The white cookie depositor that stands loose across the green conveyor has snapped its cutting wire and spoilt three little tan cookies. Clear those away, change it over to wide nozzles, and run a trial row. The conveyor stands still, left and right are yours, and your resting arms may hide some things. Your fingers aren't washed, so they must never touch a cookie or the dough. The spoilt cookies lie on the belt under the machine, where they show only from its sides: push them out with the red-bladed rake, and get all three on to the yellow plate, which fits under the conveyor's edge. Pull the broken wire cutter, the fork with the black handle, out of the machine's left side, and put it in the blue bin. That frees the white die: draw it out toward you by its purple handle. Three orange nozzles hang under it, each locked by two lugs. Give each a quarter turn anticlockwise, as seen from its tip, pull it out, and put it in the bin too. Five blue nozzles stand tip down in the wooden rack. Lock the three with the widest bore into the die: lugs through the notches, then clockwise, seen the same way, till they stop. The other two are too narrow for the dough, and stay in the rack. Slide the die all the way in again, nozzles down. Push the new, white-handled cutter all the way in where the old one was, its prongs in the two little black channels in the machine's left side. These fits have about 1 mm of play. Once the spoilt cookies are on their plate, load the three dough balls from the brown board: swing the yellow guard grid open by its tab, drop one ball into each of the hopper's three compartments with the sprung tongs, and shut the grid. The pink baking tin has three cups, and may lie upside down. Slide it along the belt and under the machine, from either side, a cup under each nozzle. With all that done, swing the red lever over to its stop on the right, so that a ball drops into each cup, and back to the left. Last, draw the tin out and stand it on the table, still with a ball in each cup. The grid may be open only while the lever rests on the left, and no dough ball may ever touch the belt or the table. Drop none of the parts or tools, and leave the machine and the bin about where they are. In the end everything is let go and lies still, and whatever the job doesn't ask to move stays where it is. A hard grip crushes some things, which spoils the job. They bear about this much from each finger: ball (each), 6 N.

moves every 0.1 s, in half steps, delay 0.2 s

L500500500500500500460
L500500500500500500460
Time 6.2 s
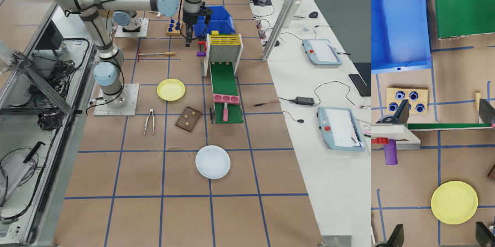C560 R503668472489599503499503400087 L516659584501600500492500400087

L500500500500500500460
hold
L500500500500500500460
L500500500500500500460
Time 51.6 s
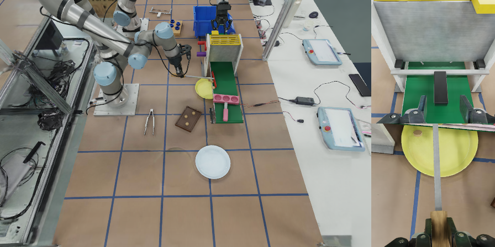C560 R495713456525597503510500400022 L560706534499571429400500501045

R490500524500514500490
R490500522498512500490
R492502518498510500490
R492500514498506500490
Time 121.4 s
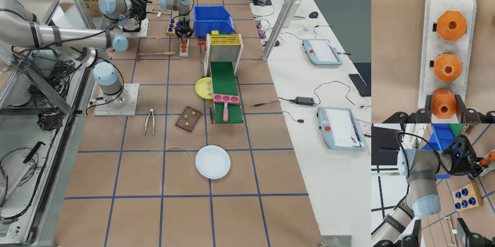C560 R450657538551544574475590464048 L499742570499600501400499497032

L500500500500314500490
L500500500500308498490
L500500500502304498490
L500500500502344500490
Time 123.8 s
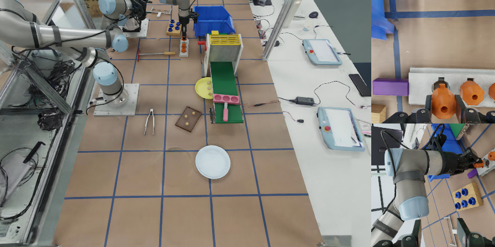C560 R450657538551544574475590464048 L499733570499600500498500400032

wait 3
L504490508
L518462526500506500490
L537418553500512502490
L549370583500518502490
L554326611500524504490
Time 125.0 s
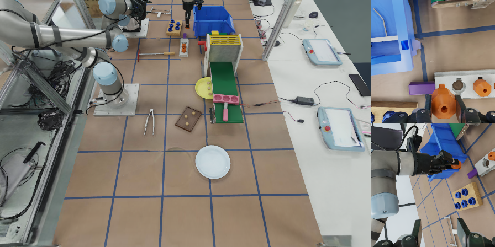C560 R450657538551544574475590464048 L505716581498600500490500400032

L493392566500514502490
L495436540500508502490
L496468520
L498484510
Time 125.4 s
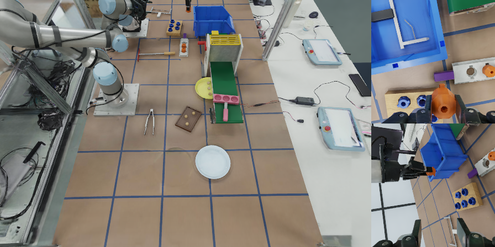C560 R450657538551544574475590464048 L507692595497600501480500402032

L498494506
L500498504
L500500502
hold
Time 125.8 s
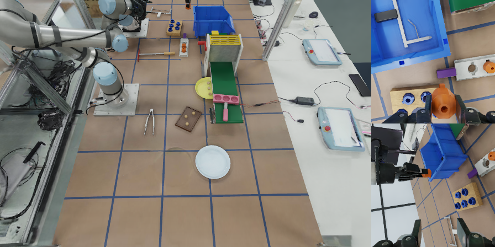C560 R450657538551544574475590464048 L506689597496600501479500402032

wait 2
L508506500500502500490
L526518504500512500490
L556538509500526498490
L590564514498542498490
L622592522498556498490
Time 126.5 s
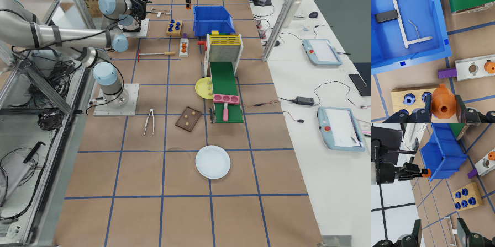C560 R450657538551544574475590464048 L508690597496600501477500403032

L644620528496570498490
L659644531496578498490
L663664533496584496490
L657676535496586496490
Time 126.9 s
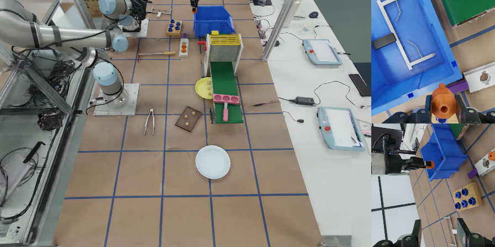C560 R450657538551544574475590464048 L521699600497600501457500410032

L645678536498582496490
L625670532498576496490
L600650528498564498490
L572616521498548498490
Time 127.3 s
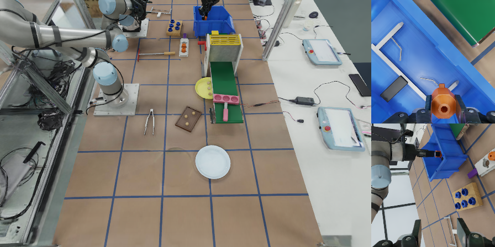C560 R450657538551544574475590464048 L540719604499600500429499430032

L544578513498532498490
L526546508500518500490
L512524504500508500490
L506512500
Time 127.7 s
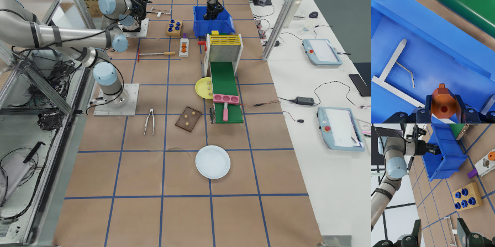C560 R450657538551544574475590464048 L549734607500600500415500447032

L502508500
L502504500
hold
hold
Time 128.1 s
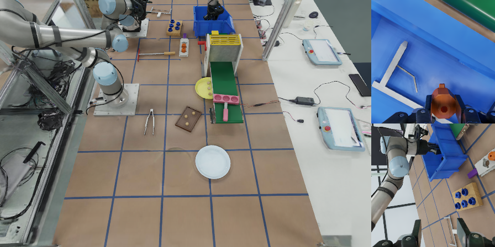C560 R450657538551544574475590464048 L550736607500600500414500449032

hold
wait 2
L498500500500500500519
L498500500500500500519
L498500500500500500519
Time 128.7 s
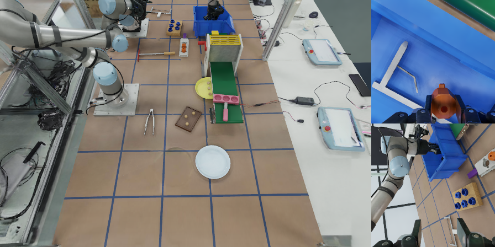C560 R450657538551544574475590464048 L551736607500600500414500449032

L498500500500500500519
L500500500500500500519
L500498500500500500505
hold
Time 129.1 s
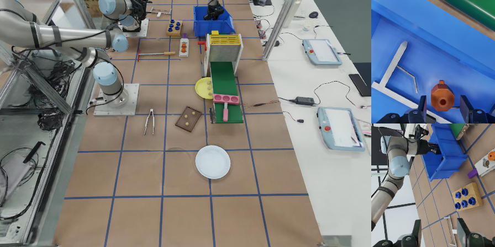C560 R450657538551544574475590464048 L551736607500600500414499449046

hold
L506454492500504494500
L516354474504508482500
L513258456505512468500
L511280458504510472500
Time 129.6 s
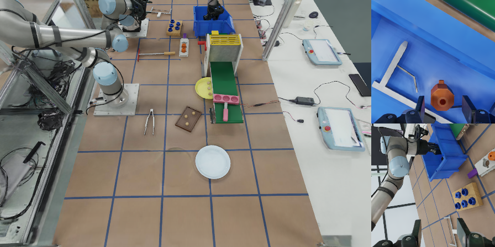C560 R450657538551544574475590464048 L551735607500600500414500450051

L503286460504510472500
L498354472502508482500
L498406482502504488500
L498448490502502492500
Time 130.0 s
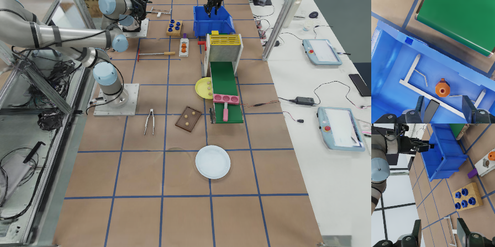C560 R450657538551544574475590464048 L552712603511599501412510453051

L500474494
L500488496
L500494498
hold
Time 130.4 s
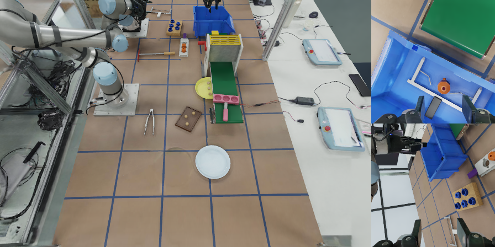C560 R450657538551544574475590464048 L552701601516599502412515455051

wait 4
L482516476500508504500
L431548413500524508500
L355590338500548516500
L363582350500544514500
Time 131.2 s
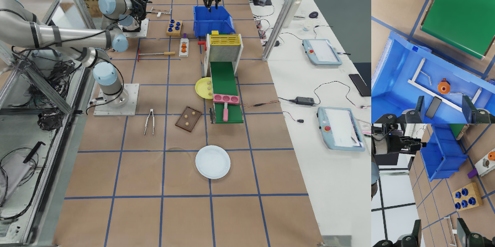C560 R450657538551544574475590464048 L551701599516599502412515456051

L297610309502560518500
L338584357502546514500
L285602342502558518500
L332576385502544514500
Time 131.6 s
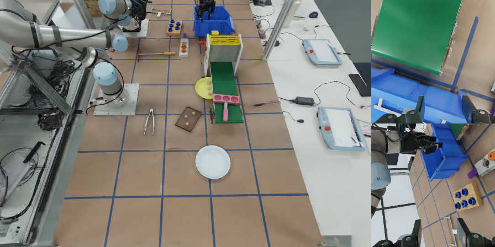C560 R450657538551544574475590464048 L537709584511599500405510470051

L306584385502550516500
L326572407502544514500
L369554434502532510500
L413534457502522506500
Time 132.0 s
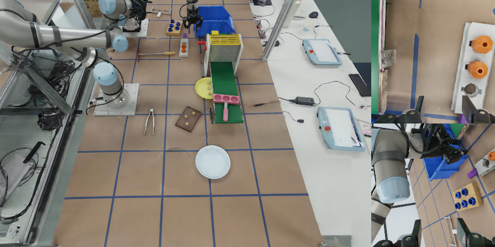C560 R450657538551544574475590464048 L512722565503600500400503494051

L452518479500512502500
L476508490
L490502496
L496500498
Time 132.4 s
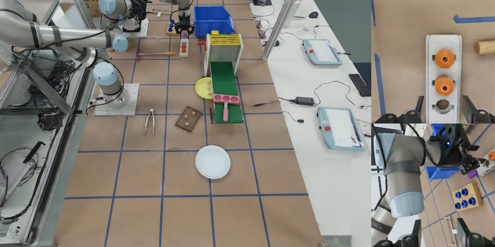C560 R450657538551544574475590464048 L499727558500600500400500505051

hold
hold
hold
hold
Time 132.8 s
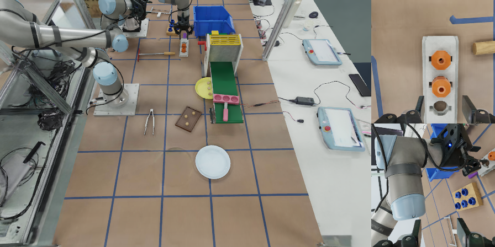C560 R450657538551544574475590464048 L498727558500600500400500506051

L502532498
L502590498
L498620498
L496606498
L496576498
L496544500
L496524500
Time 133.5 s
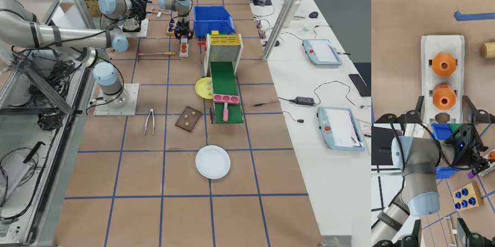C560 R450657538551544574475590464048 L498736558501600500400501506051

L498514500
L498508500
L498504500
hold
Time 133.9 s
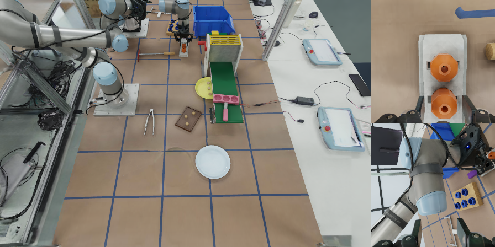C560 R450657538551544574475590464048 L498741558501600500400501506051

hold
hold
hold
L500498500500500502460
L500498500500500502460
